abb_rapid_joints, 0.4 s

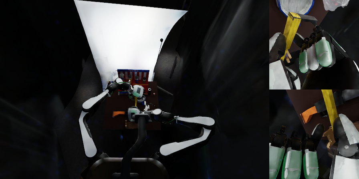R joints -25 -51 34 -86 15 -37, 325 -27 104, -3 4 -100, 1 -100 -4, 24, tips 48 97 67, 47 48 72, 21 76 6, 35 74 -11, 48 72 -25. L joints 11 -98 109 115 -62 -22, 466 -37 83, -39 3 -92, -2 -100 -3, 14, tips 31 -90 71, 31 -49 73, 20 -73 13, 36 -71 1, 49 -73 -16. Camera -101 -20 1123, 54 0 -84, 0 -100 1
T_ROB_R: MoveAbsJ [-24.7,-51.5,33.9,-85.9,14.6,-37.4], vmax, fine, tool0;
T_ROB_R: g_MoveTo 24.5;
T_ROB_R: Set_thumb [47.6,96.8,66.6];
T_ROB_R: Set_index [47.3,47.6,71.9];
T_ROB_R: Set_middle [21.5,76.0,5.6];
T_ROB_R: Set_ring [34.6,73.5,-10.5];
T_ROB_R: Set_little [48.1,72.5,-25.0];
T_ROB_L: MoveAbsJ [10.5,-98.0,108.8,114.7,-62.2,-22.3], vmax, fine, tool0;
T_ROB_L: g_MoveTo 13.7;
T_ROB_L: Set_thumb [31.3,-90.0,70.9];
T_ROB_L: Set_index [31.2,-49.3,73.1];
T_ROB_L: Set_middle [19.9,-73.0,13.4];
T_ROB_L: Set_ring [35.8,-71.5,1.3];
T_ROB_L: Set_little [48.9,-72.9,-15.8];

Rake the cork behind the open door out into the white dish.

T_ROB_R: MoveAbsJ [-25.3,-51.2,33.5,-83.4,14.4,-39.2], vmax, fine, tool0;
T_ROB_R: g_MoveTo 31.3;
T_ROB_R: Set_thumb [47.6,96.3,66.4];
T_ROB_R: Set_index [47.3,48.0,71.7];
T_ROB_L: g_MoveTo 0.0;
T_ROB_L: Set_thumb [31.3,-90.2,71.0];
